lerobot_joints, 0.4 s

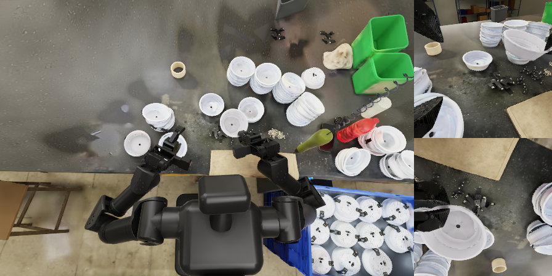R joints -9 -39 24 -149 59 38 91, 391 -136 179, 49 30 -82, 81 18 56, 6. L joints 13 52 -6 -154 -47 24 -61, 398 150 200, 67 -38 -63, -57 27 -77, 95. Camera 58 48 1215, 30 -1 -95, -2 -100 1
{"right_j1.pos": -8.5, "right_j2.pos": -39.1, "right_j3.pos": 24.2, "right_j4.pos": -148.9, "right_j5.pos": 58.9, "right_j6.pos": 38.0, "right_j7.pos": 91.0, "right_grip.pos": 6, "left_j1.pos": 13.1, "left_j2.pos": 52.4, "left_j3.pos": -5.8, "left_j4.pos": -154.3, "left_j5.pos": -47.4, "left_j6.pos": 23.9, "left_j7.pos": -61.4, "left_grip.pos": 100}

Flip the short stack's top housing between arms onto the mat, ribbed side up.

{"right_j1.pos": -8.5, "right_j2.pos": -39.1, "right_j3.pos": 24.2, "right_j4.pos": -148.9, "right_j5.pos": 58.9, "right_j6.pos": 38.0, "right_j7.pos": 91.0, "right_grip.pos": 0, "left_j1.pos": 5.6, "left_j2.pos": 52.7, "left_j3.pos": -17.7, "left_j4.pos": -149.5, "left_j5.pos": -50.1, "left_j6.pos": 22.2, "left_j7.pos": -50.0, "left_grip.pos": 100}
